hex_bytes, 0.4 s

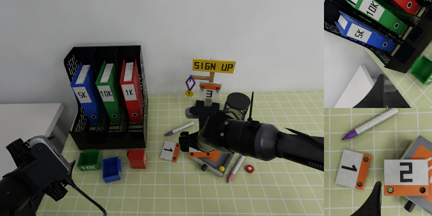R 99 495 294, 2 91 42, 100 0 -4, 83. L -261 381 211, 2 54 84, 52 71 -47, 69. Camera 591, -3 74 67, 100 5 0

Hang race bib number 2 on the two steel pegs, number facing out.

8028009AD7EE7F98032CC8008008008008008004F3
